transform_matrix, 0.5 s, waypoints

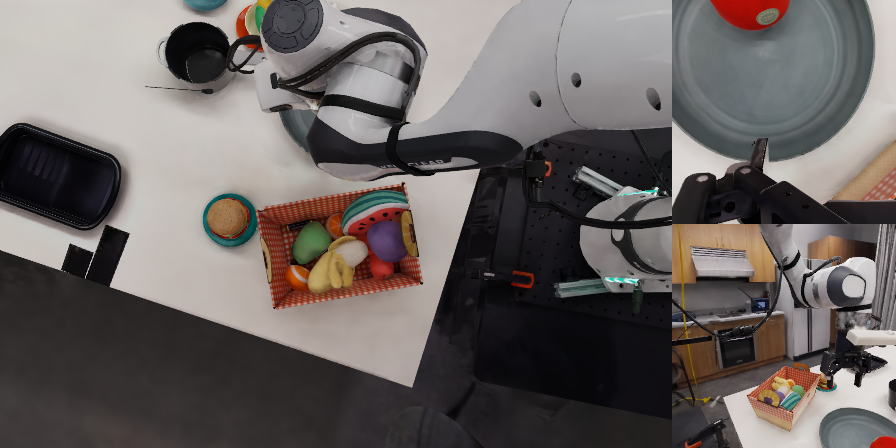R 516 -109 167, -16 -3 -99, -90 41 13, 88. Camera 479 133 1041, 1 -7 -100, -98 -18 0
matrix: -0.396 -0.904 -0.159 0.516 -0.914 0.406 -0.029 -0.109 0.090 0.134 -0.987 0.167; gripper: 0.088

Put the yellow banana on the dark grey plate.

matrix: -0.640 -0.768 -0.004 0.471 -0.768 0.640 0.000 0.105 0.003 0.003 -1.000 0.174
